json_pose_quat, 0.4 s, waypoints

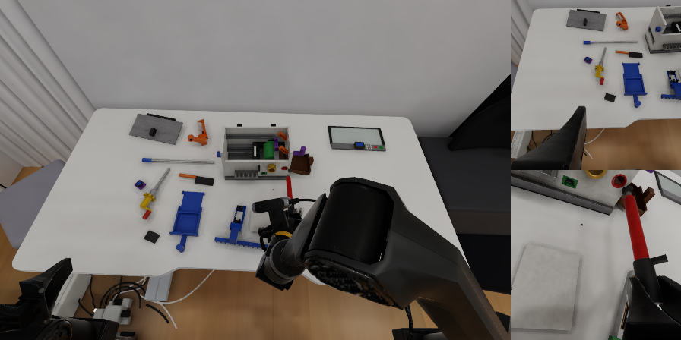R 285 -88 68, 76 -23 -61, 4 -92 40, 18. L 84 305 340, 76 0 -65, -2 -100 -2, 100. Camera 22 -2 684, 54 2 -84, 3 -100 0
{"right": {"position": [0.285, -0.088, 0.068], "rotation": [0.177, 0.891, 0.104, 0.404], "gripper": 0.018}, "left": {"position": [0.084, 0.305, 0.340], "rotation": [0.004, -0.909, 0.011, -0.416], "gripper": 0.100}}

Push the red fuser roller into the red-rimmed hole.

{"right": {"position": [0.290, -0.083, 0.065], "rotation": [0.189, 0.884, 0.102, 0.414], "gripper": 0.000}, "left": {"rotation": [0.003, -0.909, 0.011, -0.416]}}
